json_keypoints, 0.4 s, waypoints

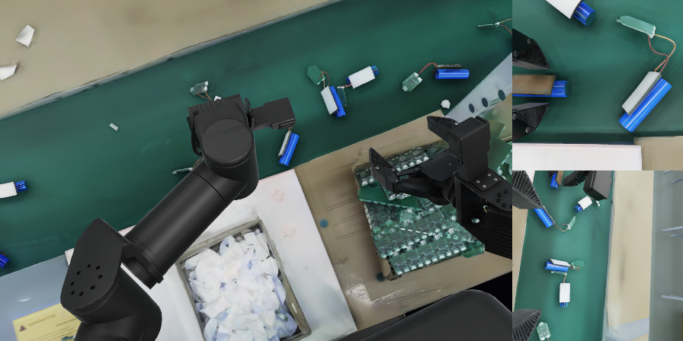R 368 -213 211, 79 16 -60, 17 -98 -3, 108. L 472 56 13, 1 0 -100, -100 4 -1, 43. Camera 192 94 1030, 22 -8 -97, -33 -94 0
{"right": {"points": [273.6, -232.0, 282.3, 356.9, -150.0, 212.7, 379.1, -276.0, 208.6]}, "left": {"points": [471.9, 56.1, 133.2, 441.0, 57.0, 13.1, 504.0, 54.8, 13.4]}}

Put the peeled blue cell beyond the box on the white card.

{"left": {"points": [472.0, 56.4, 129.2, 458.4, 56.7, 9.2, 485.5, 55.6, 9.2]}}
